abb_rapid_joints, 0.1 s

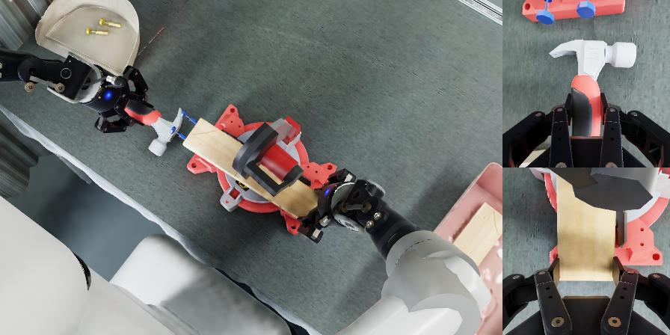R joints -86 -21 140 -76 23 -24 8, 399 -141 66, 0 34 -94, 100 4 1, 61. L joints -52 54 -92 -90 -61 -24 -21, 376 247 50, 26 -33 -91, -96 -7 -26, 37. Camera 138 -179 1102, 24 16 -96, 56 -83 0
T_ROB_R: MoveAbsJ [-86.0,-20.9,140.5,-76.0,22.8,-24.0,7.5], vmax, fine, tool0;
T_ROB_R: g_MoveTo 60.7;
T_ROB_L: MoveAbsJ [-51.8,54.1,-92.2,-90.3,-61.4,-24.0,-21.2], vmax, fine, tool0;
T_ROB_L: g_MoveTo 36.9;

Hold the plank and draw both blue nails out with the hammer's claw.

T_ROB_R: g_MoveTo 19.9;
T_ROB_L: MoveAbsJ [-53.1,49.8,-91.3,-80.8,-54.4,-29.9,-19.7], vmax, fine, tool0;
T_ROB_L: g_MoveTo 0.0;
